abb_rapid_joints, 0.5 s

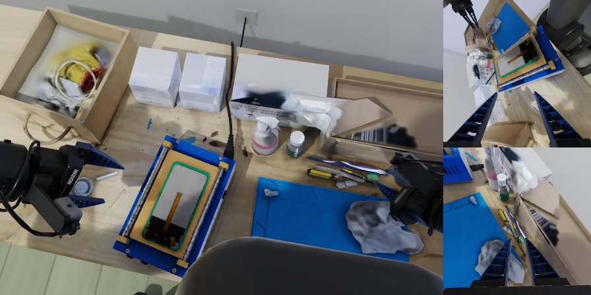R joints 5 -48 -9 -122 117 -70 45, 358 -271 125, 45 38 -81, 83 -52 22, 29. L joints 22 67 17 -122 -72 -69 31, 247 256 182, 16 -67 -73, -74 41 -54, 77. Camera 131 23 848, 31 5 -95, 17 -99 0
T_ROB_R: MoveAbsJ [4.7,-48.4,-8.7,-122.0,116.6,-70.1,44.8], vmax, fine, tool0;
T_ROB_R: g_MoveTo 28.7;
T_ROB_L: MoveAbsJ [21.7,66.9,17.2,-122.3,-72.1,-69.4,30.7], vmax, fine, tool0;
T_ROB_L: g_MoveTo 76.6;

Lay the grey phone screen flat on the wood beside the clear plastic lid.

T_ROB_R: MoveAbsJ [-3.0,-53.0,1.2,-121.2,120.3,-72.3,49.8], vmax, fine, tool0;
T_ROB_R: g_MoveTo 28.3;
T_ROB_L: MoveAbsJ [12.8,74.6,7.9,-127.4,-77.9,-67.4,28.7], vmax, fine, tool0;
T_ROB_L: g_MoveTo 76.7;
